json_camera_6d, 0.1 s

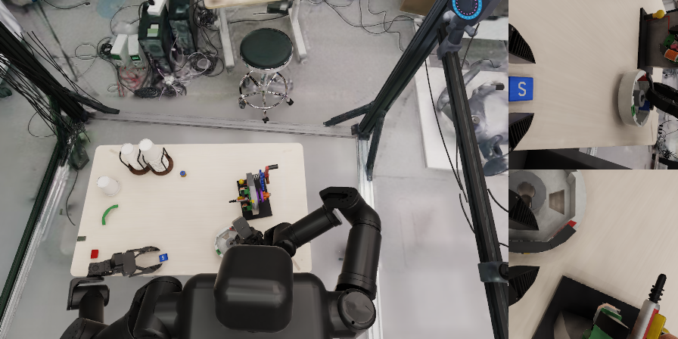R -45 267 1249, -30 -5 95, 80 -56 22, 38. L -392 364 1243, 84 -4 54, 27 89 -36, 51. Camera 1288, -1 -38 -93
{"right": {"position": [-0.045, 0.267, 1.249], "rotation": [-0.521, -0.829, -0.204, 0.799, -0.558, 0.224], "gripper": 0.038}, "left": {"position": [-0.392, 0.364, 1.243], "rotation": [0.466, -0.449, -0.762, 0.271, 0.893, -0.360], "gripper": 0.051}}

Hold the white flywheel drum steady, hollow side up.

{"right": {"position": [-0.047, 0.269, 1.254], "rotation": [-0.526, -0.826, -0.203, 0.795, -0.562, 0.227], "gripper": 0.038}, "left": {"position": [-0.386, 0.363, 1.245], "rotation": [0.465, -0.449, -0.763, 0.270, 0.893, -0.361], "gripper": 0.052}}
